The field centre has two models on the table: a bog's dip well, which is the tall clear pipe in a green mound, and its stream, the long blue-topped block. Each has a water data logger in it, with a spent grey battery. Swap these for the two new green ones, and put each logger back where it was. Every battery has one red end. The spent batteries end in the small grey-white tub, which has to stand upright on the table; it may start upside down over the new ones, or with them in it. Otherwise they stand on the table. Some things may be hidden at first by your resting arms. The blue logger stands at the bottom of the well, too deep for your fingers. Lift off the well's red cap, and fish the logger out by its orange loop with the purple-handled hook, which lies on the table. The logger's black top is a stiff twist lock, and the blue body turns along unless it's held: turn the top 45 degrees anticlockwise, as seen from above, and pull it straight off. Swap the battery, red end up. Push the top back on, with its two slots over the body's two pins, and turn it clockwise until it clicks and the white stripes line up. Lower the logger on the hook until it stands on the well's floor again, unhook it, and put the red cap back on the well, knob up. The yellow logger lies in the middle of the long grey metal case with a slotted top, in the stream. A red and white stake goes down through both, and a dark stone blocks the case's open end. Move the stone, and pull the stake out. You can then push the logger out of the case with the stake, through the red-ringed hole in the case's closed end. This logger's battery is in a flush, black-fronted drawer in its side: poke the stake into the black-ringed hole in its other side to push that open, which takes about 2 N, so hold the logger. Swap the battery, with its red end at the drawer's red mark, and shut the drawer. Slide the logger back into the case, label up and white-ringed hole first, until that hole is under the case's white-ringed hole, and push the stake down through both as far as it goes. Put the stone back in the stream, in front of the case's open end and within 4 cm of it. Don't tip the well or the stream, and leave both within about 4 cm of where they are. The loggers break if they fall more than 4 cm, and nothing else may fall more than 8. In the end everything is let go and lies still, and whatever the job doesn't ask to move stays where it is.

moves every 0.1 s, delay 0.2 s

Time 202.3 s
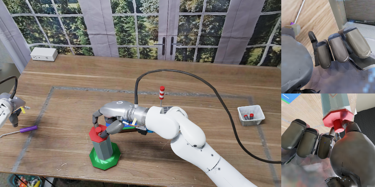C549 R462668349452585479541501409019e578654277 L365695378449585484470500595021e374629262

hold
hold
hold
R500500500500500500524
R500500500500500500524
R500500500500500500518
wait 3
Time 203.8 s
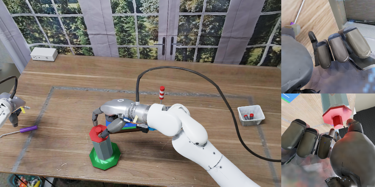C549 R463665349452585478541500409038e578654278 L365694378449585484470500595021e373629262

R526469493
R522478491
R518484493
R510492496
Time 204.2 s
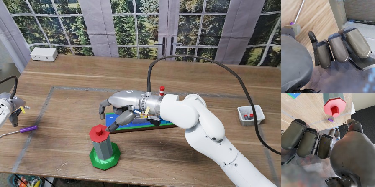C549 R472651347452585479541500409038e584650278 L365694378449585484470500595021e373629262

R504498500
hold
hold
hold
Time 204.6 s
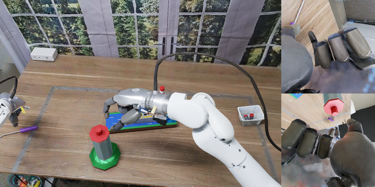C549 R475647345452585479541501409038e586650277 L365694378449585484470500595021e373629262

hold
hold
hold
hold
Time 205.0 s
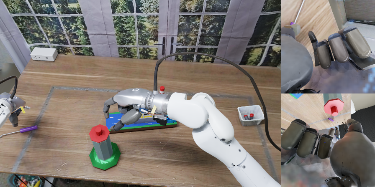C549 R475647345452585479541501409038e586649277 L365694378449585484470500595021e373629262

hold
hold
hold
hold
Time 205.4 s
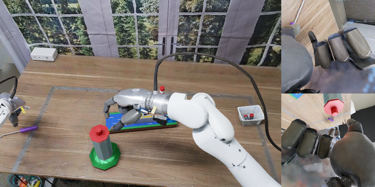C549 R475648345452585479541501409038e586649277 L365694378449585484470500595021e373629262

hold
hold
hold
hold
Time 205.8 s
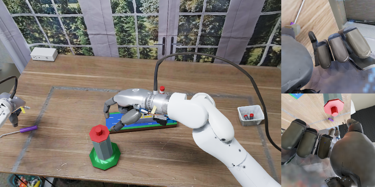C549 R475648345452585479541501409038e586649277 L365694378449585484470500595021e373629262

done
